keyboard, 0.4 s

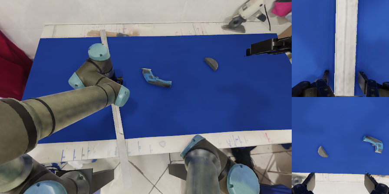R 370 331 311, -4 87 50, -99 2 -11, 88. L -161 747 384, 0 100 0, -97 0 -24, 56. Camera 760, 4 91 41, 100 -4 0

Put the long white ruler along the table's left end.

L> f4 x1
